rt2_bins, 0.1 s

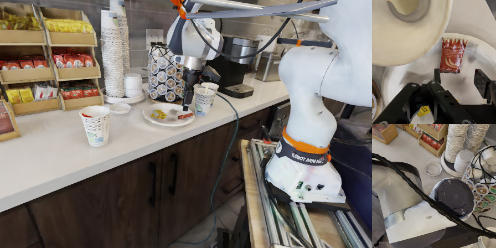R 386 -248 61, 11 3 -99, -25 97 0, 50. Camera 267 536 397, 12 -88 -47, -98 -18 9

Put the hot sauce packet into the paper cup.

0 128 128 122 128 128 128 111
